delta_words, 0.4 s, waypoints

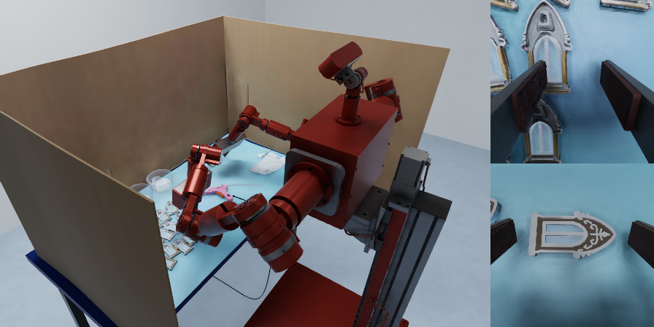R -133 896 1353, -42 82 39, 68 0 73, 94. L -208 895 982, -15 98 11, 56 -1 83, 45. Camera 924, 0 56 83, 100 0 0

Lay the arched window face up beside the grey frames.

R right 3 up 8 near 2 tipaway 0 close 1 L left 8 up 7 near 14 ccw 1 close 1
